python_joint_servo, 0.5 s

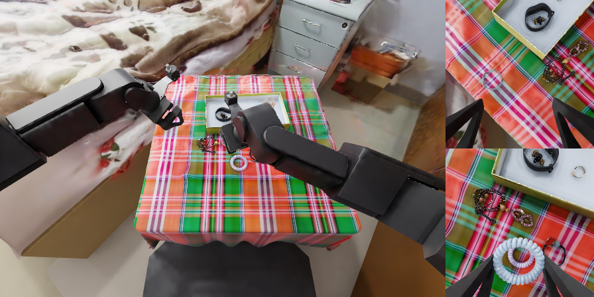R joints -35 17 67 -99 -33 -43 79, 518 -14 98, 32 16 -93, 41 -91 -2, 54. L joints 44 -41 -60 90 56 -4 -58, 594 175 123, 34 -32 -88, -70 -71 -1, 82. Torso joints 159. Base. Camera 217 25 569, 50 0 -86, 0 -100 0
right.servo_j([-0.619, 0.288, 1.164, -1.729, -0.579, -0.752, 1.378])
right.gripper.move(0.054)
left.servo_j([0.762, -0.722, -1.049, 1.570, 0.982, -0.071, -1.011])
left.gripper.move(0.082)
torso.move(0.159)
base.move(0.000, 0.000, 0.000)

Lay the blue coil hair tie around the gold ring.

right.servo_j([-0.830, 0.334, 1.173, -1.457, -0.865, -0.187, 1.259])
right.gripper.move(0.049)
